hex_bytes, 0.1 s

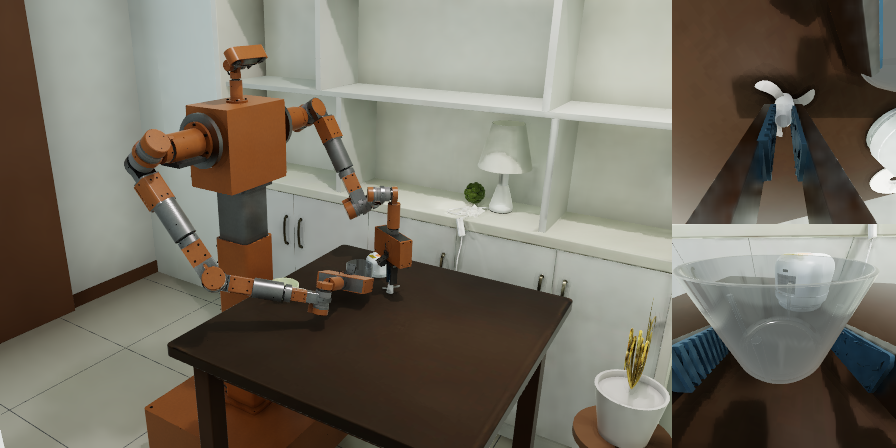R 70 864 1832, 35 34 87, 93 1 -38, 86. L 179 842 1784, 0 100 0, -44 0 90, 11. Camera 890, 0 34 94, 100 0 0

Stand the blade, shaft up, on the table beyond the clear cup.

800800800800800800000800800800800800800B61
